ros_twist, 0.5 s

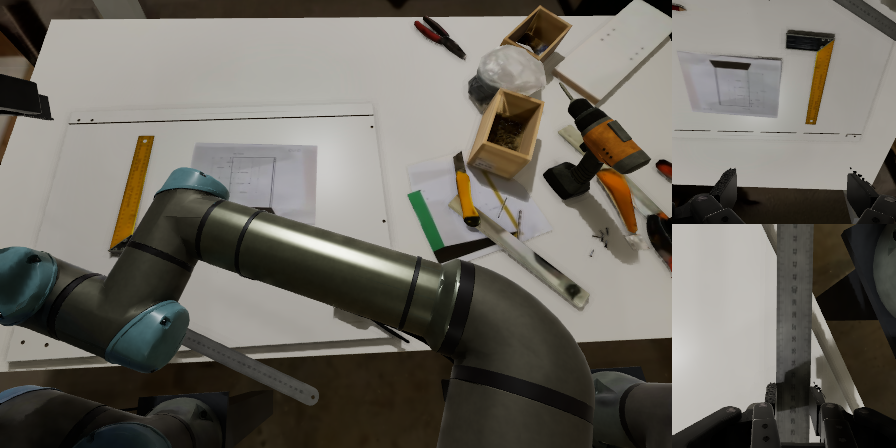R 204 441 88, 0 0 -100, -90 44 0, 29. L 372 461 448, 52 -1 -86, -1 100 -2, 88. Camera 106 140 757, 38 -5 -92, -5 -100 3

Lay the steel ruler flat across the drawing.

right_twist: {linear: {x: 0.129, y: -0.091, z: -0.003}, angular: {x: 0.00, y: 0.00, z: 0.62}}
right_gripper: {position: 0.000}
left_twist: {linear: {x: 0.000, y: 0.000, z: 0.000}, angular: {x: 0.00, y: 0.00, z: 0.00}}
left_gripper: {position: 0.088}
